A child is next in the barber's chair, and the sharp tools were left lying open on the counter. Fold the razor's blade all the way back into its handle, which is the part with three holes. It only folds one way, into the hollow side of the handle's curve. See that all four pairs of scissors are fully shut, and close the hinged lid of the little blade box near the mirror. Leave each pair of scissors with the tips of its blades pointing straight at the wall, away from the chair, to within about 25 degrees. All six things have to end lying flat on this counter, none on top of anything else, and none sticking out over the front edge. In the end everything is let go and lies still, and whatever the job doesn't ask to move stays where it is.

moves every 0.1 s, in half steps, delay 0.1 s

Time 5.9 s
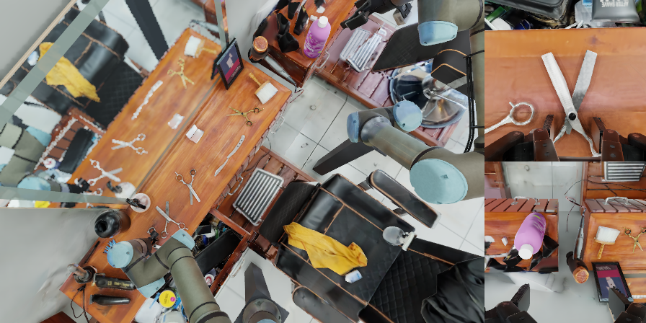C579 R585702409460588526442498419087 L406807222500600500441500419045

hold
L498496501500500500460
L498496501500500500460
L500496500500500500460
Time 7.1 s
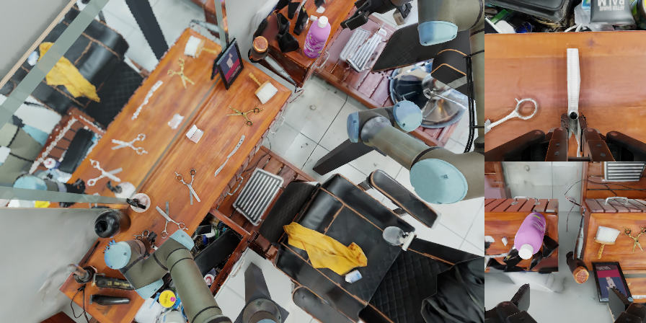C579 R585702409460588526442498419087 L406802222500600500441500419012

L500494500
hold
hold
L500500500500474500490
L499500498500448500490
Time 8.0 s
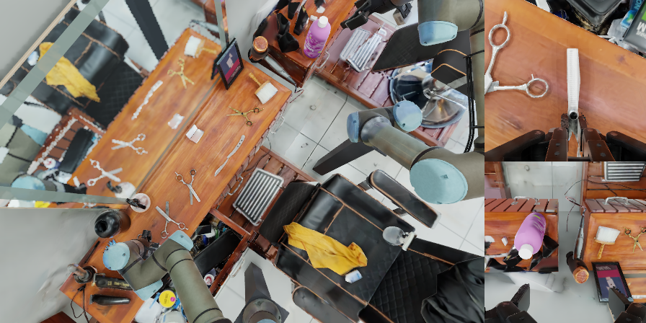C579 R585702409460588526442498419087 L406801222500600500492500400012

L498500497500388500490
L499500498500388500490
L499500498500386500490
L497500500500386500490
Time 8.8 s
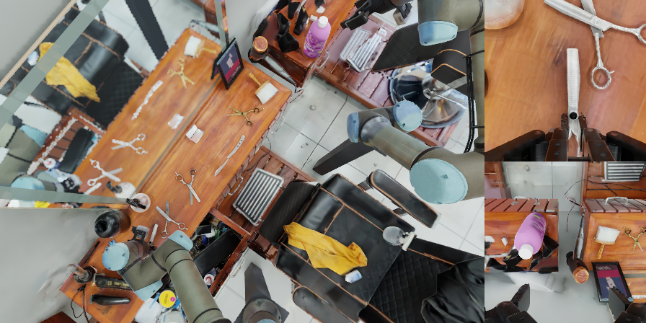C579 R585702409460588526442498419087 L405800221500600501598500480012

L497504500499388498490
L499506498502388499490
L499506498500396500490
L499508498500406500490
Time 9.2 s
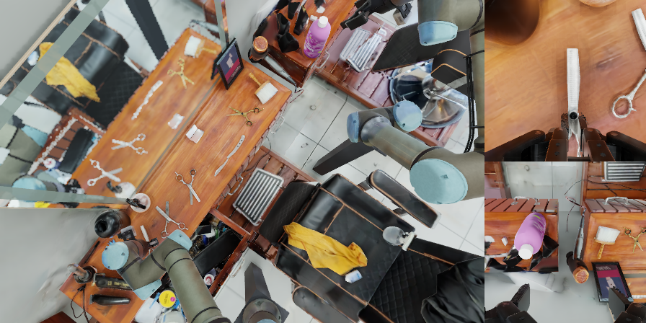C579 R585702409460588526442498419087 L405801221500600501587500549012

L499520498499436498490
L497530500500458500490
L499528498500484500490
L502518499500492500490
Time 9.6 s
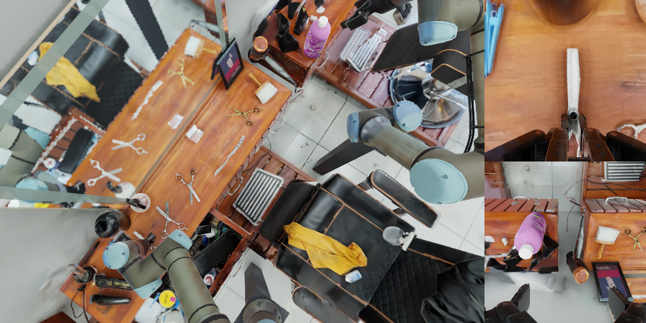C579 R585702409460588526442498419087 L404804221500600501562500579012

L502506499
L502504499
hold
hold
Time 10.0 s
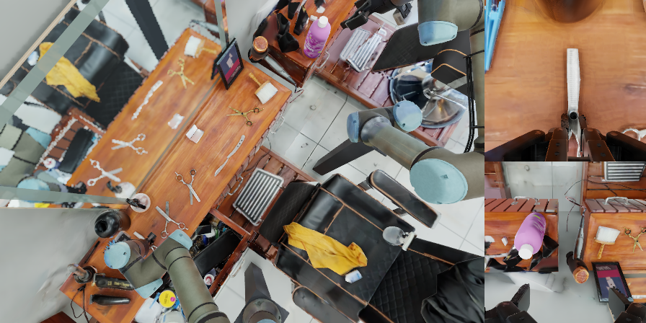C579 R585702409460588526442498419087 L404805221500600501560500580012

L500502500499500498537
L500500500499500498537
L506472508500506500537
L511442514500510500524
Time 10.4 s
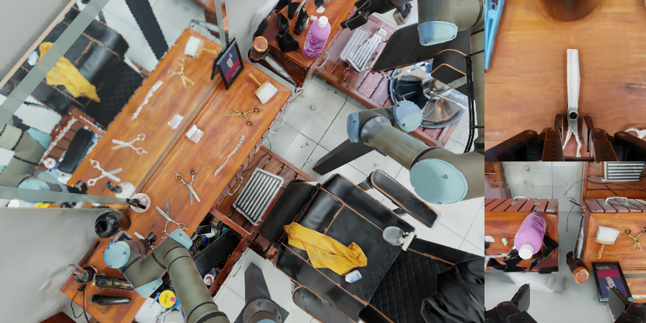C579 R585702409460588526442498419087 L405805221500600500561500579037

L539450558500534500512
L562480594500554500500
L577506610500564500500
L568508596500558500500
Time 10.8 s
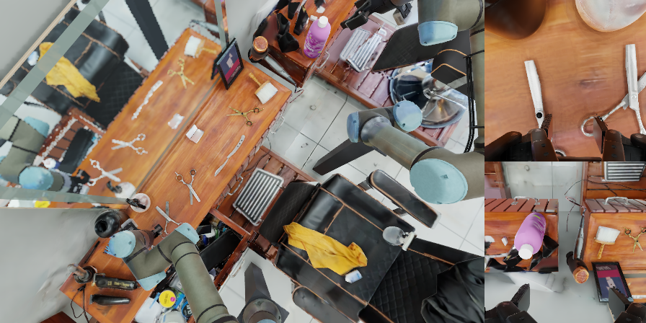C579 R585702409460588526442498419087 L412799232500600500577500564049

L551506574500544500500
L539502561500534500500
L521502531500518500500
L511502514500508500500
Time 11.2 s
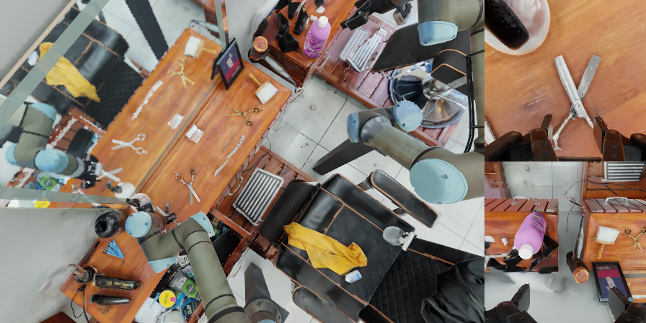C579 R585702409460588526442498419087 L422800245500600500591500541049

hold
hold
hold
L500520503500496500500
L500542503497494500500
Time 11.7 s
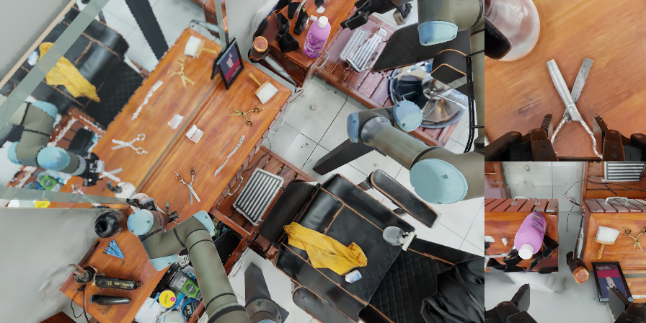C579 R585702409460588526442498419087 L422800246500600500592500539049

L500540503
L500522500
hold
hold
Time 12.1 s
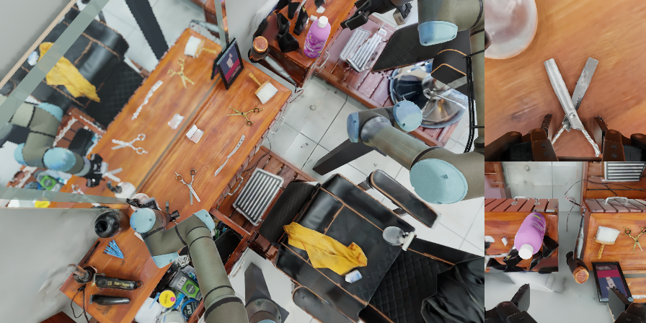C579 R585702409460588526442498419087 L422806246500600499591500541049

hold
hold
L500500500501500502460
L500500500503500500460
L500500500503500500460
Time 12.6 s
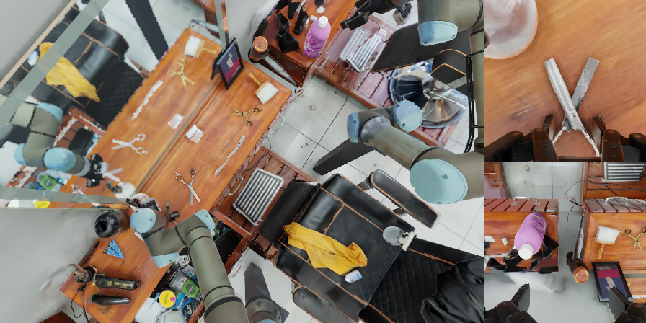C579 R585702409460588526442498419087 L422806246500600499591500541039

L500498500502500499469
L500498500500500500484
L500500500500500500486
L498486501501500502486
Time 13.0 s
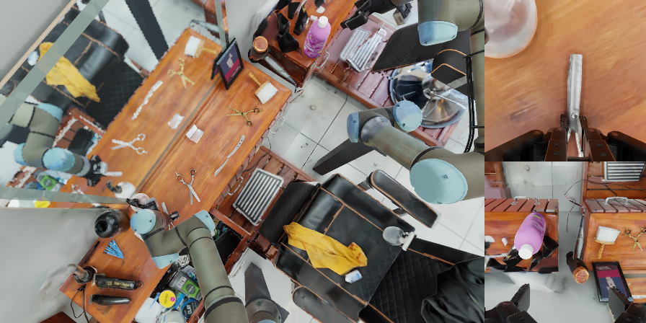C579 R585702409460588526442498419087 L422806246500600500591500541014

L498472501501500502486
L500468500
L501474502
L501486502
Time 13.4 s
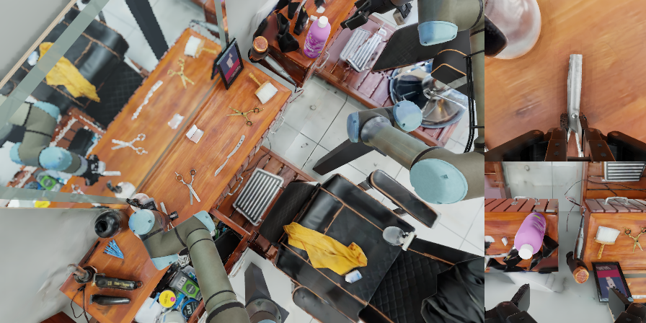C579 R585702409460588526442498419087 L422802246500600500591500541014

L501492502
hold
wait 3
L502500499500474500490
L505500496499450498490
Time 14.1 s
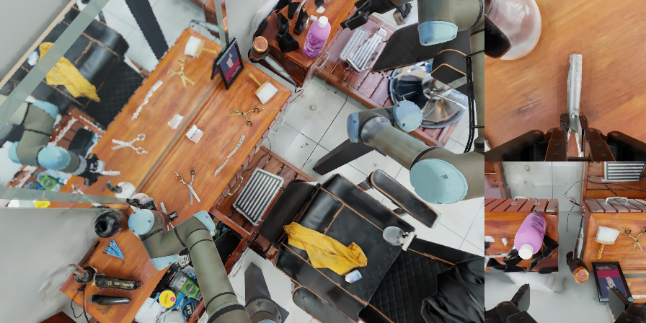C579 R585702409460588526442498419087 L422801246500600500590500543014

L506504495499426498490
L510506493499422498490
L506522495500440500490
L506536495500464500490
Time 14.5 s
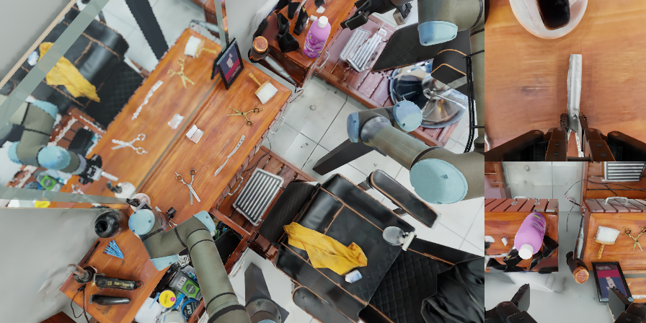C579 R585702409460588526442498419087 L423801246500600500565500576014

L503532498500488500490
L503520498
L502508499
L502506499
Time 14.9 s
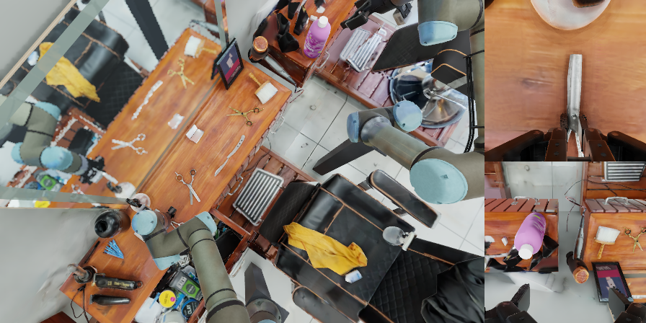C579 R585702409460588526442498419087 L424805245500600500556500583014

hold
hold
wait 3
L500500500500500500531
L500498500500500500531
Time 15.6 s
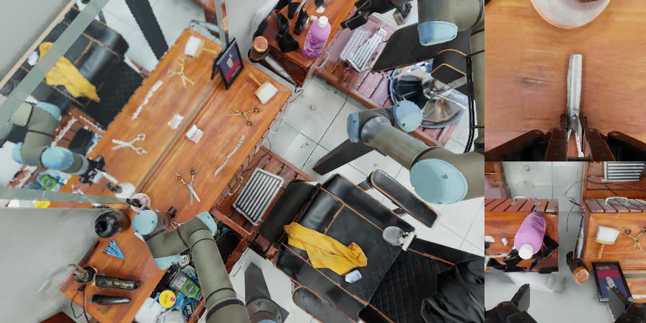C579 R585702409460588526442498419087 L424806245500600500556500583014

L505470506500502500531
L508442514500506500520
L529448561500526500508
L548478599500544500500
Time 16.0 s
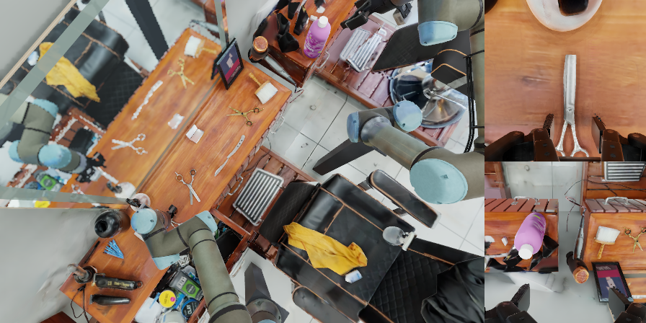C579 R585702409460588526442498419087 L425800247500600499559500581045

L566502629500556500500
L564504627503554500500
L559504616503550500500
L553502606500544500500
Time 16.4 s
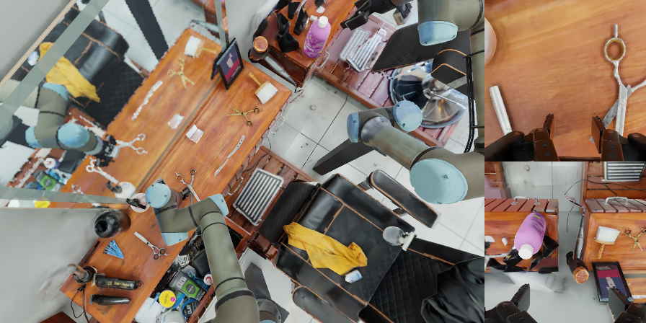C579 R585702409460588526442498419087 L436799268500600500581500558045

L541500580500534500500
L531500564500526500500
L514500532500514500500
L507500515500506500500
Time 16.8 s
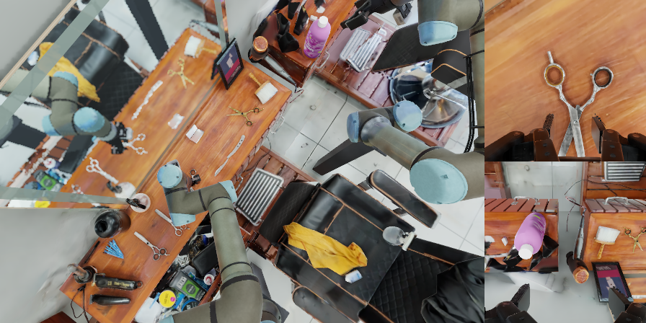C579 R585702409460588526442498419087 L443800282500600500592500540045

hold
hold
hold
hold
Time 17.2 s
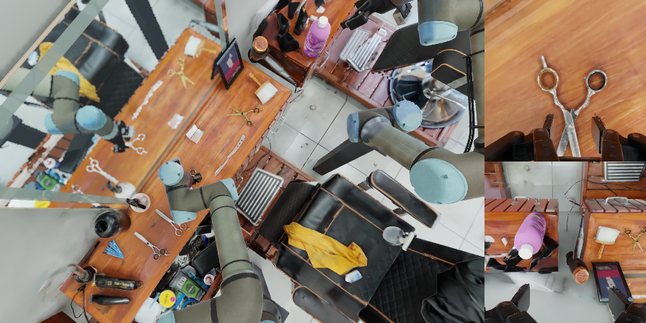C579 R585702409460588526442498419087 L444800283500600500592500539045

L498520504
L496540508
L496540505
L498522501
L499506498
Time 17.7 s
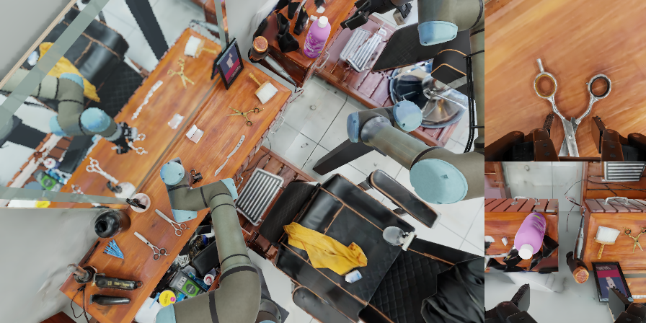C579 R585702409460588526442498419087 L444805284500600500592500539045

L499504498
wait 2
L500504497500498500500
L502506496
L503504498
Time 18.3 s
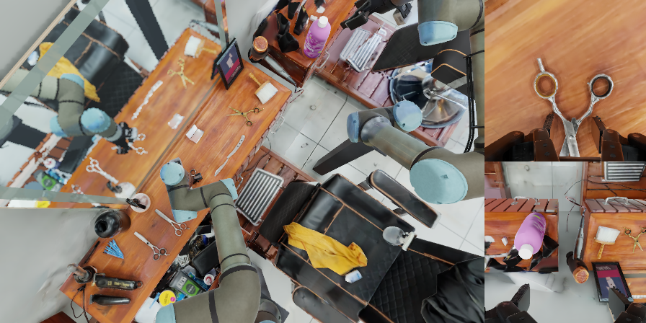C579 R585702409460588526442498419087 L443806284500600500592500539045

hold
hold
hold
L501500502500498500460
L501498502498498501460
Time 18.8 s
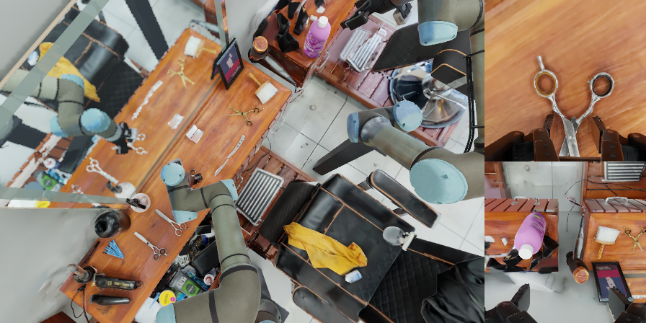C579 R585702409460588526442498419087 L444806284500600500592500540044

L500498503498500501460
L498498501500502500473
L498500501502500499488
L500500500500498500488
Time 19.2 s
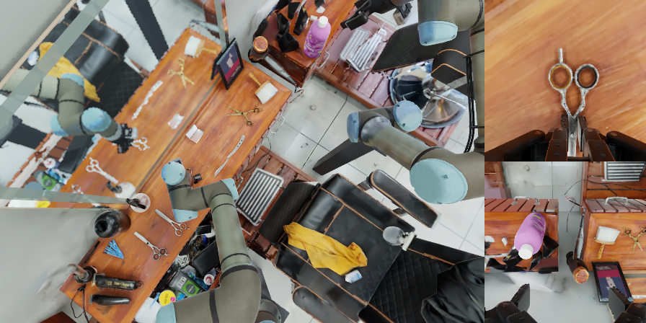C579 R585702409460588526442498419087 L444806284500600500592500540013

L500486500498498501488
L500472500
L498466501
L500472503
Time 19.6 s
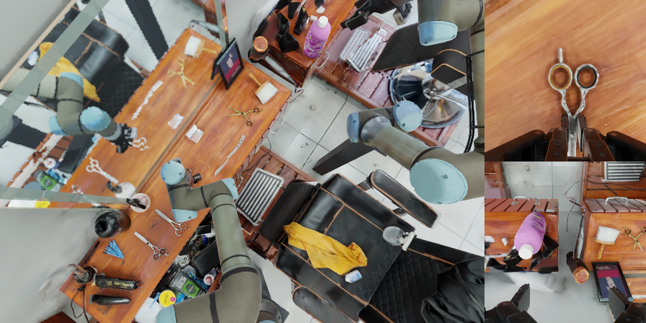C579 R585702409460588526442498419087 L444803284500600499591501540013

L500484503
L500490503
L500496500
L500496500
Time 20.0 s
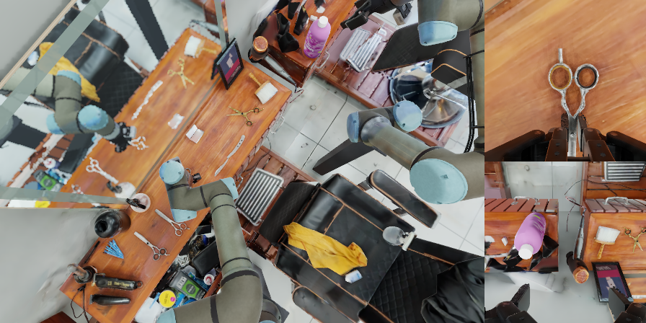C579 R585702409460588526442498419087 L444801284500600499591501540012

hold
hold
hold
L500500500502530499490
L500500500502558499490
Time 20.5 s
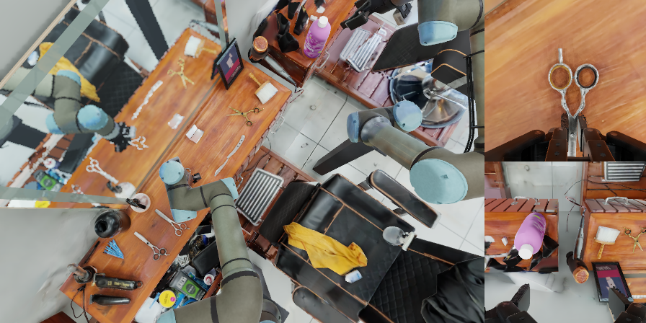C579 R585702409460588526442498419087 L444801284500600499592500539012

L500500500500594500490
L500500500500606500490
L500500500500618500490
L500500500500618500490
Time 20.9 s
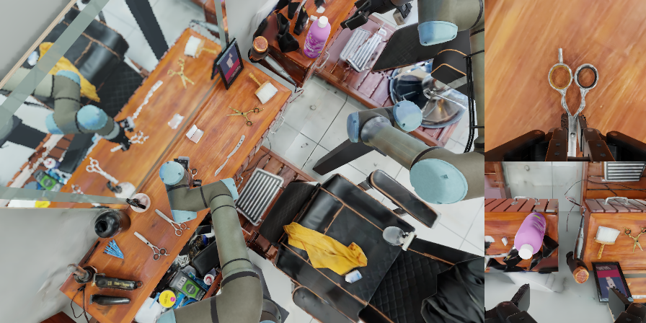C579 R585702409460588526442498419087 L444801284500600500599500483012

L499500498500620500490
L499500498500620500490
L500502500500620500490
L500502500500618500490
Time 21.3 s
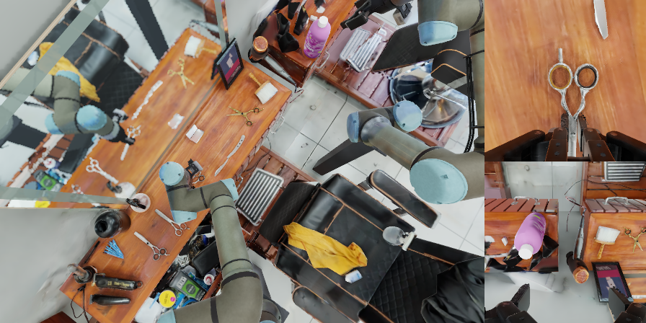C579 R585702409460588526442498419087 L444801284500600500551500414012

L500502500500618500490
L499504498500618500490
L499508498500610500490
L499510498500602500490
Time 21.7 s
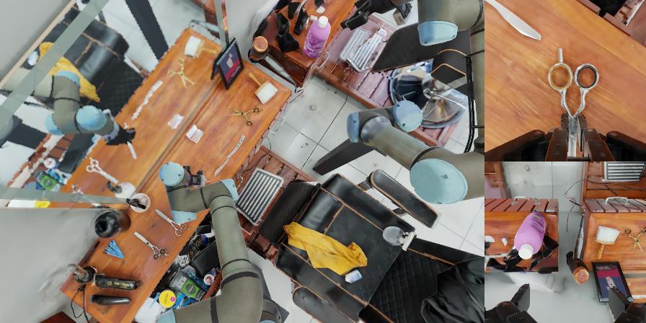C579 R585702409460588526442498419087 L444801284500600500488500401012

L500522497500570500490
L499532498500546500490
L499530498500518500490
L499518498499508498490
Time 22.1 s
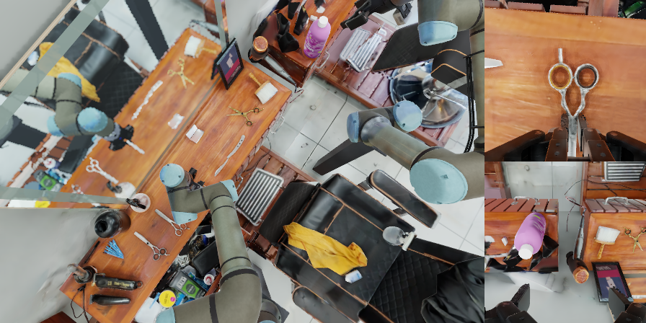C579 R585702409460588526442498419087 L444804284500600501448500415012

L500508497
L500504497
hold
hold
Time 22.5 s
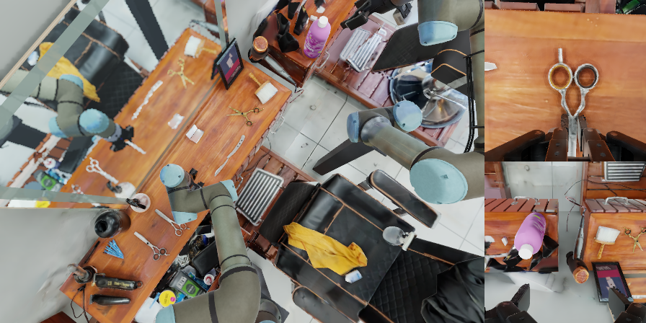C579 R585702409460588526442498419087 L444806284500600500446500416012

R477524487499498496460 L500500500500500500528
R455548474498494491460 L500500500500500500528
R424580457496490485460 L500468500500500500528
R412592451495488484477 L500434500500500500517
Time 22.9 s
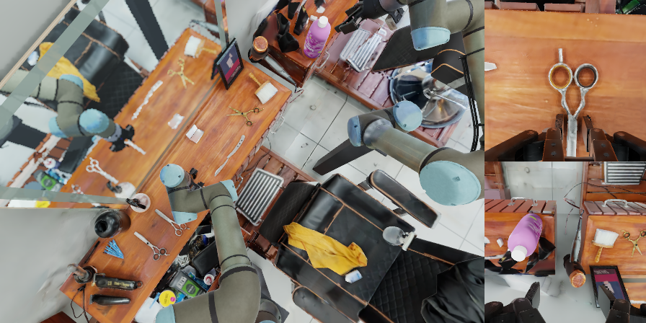C579 R579709405464590525444500417051 L444805284500600500446500416036

R400602445495486484493 L510410500509526496505
R402602444495486484500 L522412499518552491500
R402604444495486484500 L535440493531584489500
R402604444494488482500 L541464491540594490500
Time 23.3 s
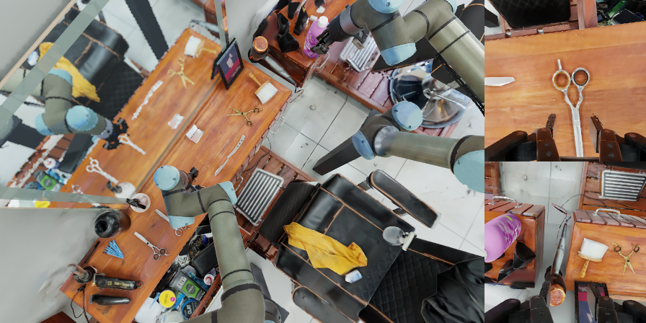C579 R563725396470594519451503413044 L446791284505600507430508429040

R403604446494486482500 L546484490548602494500
R402602444494486482500 L546482490552602498500
R402600447493486485500 L546482490555600506500
R400600445493488485500 L546482490556596510500
